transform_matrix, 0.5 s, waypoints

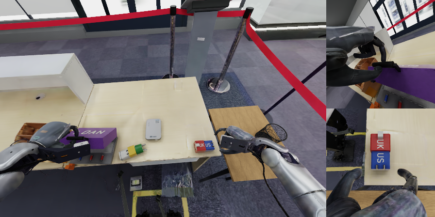R 420 -285 79, -1 50 -87, 100 3 0, 68, tips 72 67 133, 63 156 132, 38 110 68, 21 117 74, -1 120 70. L 425 338 173, 22 0 -98, -98 4 -22, 13, tips 54 -117 126, 41 -138 134, 17 -116 74, -1 -125 83, -22 -128 77. Camera 227 -33 638, 58 1 -82, -3 -100 -3
right matrix: -0.032 0.999 -0.014 0.420 0.865 0.034 0.501 -0.285 0.501 0.004 -0.865 0.079; gripper: 0.068; thumb: 0.072 0.067 0.133; index: 0.063 0.156 0.132; middle: 0.038 0.110 0.068; ring: 0.021 0.117 0.074; little: -0.001 0.120 0.070
left matrix: -0.039 -0.975 0.217 0.425 -0.999 0.040 -0.002 0.338 -0.007 -0.217 -0.976 0.173; gripper: 0.013; thumb: 0.054 -0.117 0.126; index: 0.041 -0.138 0.134; middle: 0.017 -0.116 0.074; ring: -0.001 -0.125 0.083; little: -0.022 -0.128 0.077

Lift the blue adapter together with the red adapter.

right matrix: -0.032 0.999 -0.015 0.420 0.866 0.035 0.500 -0.286 0.500 0.003 -0.866 0.078; gripper: 0.072; index: 0.063 0.155 0.132
left matrix: -0.036 -0.981 0.192 0.497 -0.999 0.037 0.001 0.335 -0.008 -0.192 -0.981 0.191; gripper: 0.006; thumb: 0.054 -0.116 0.127
